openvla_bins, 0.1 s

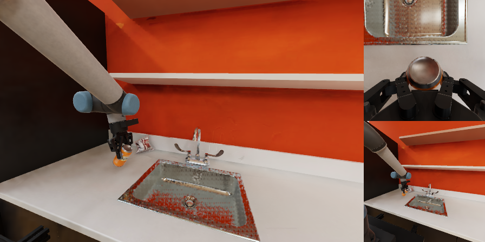R -273 155 623, 15 98 11, -27 15 -95, 53. Camera 385, 5 -98 -17

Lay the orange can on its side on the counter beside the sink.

128 131 128 132 126 141 37
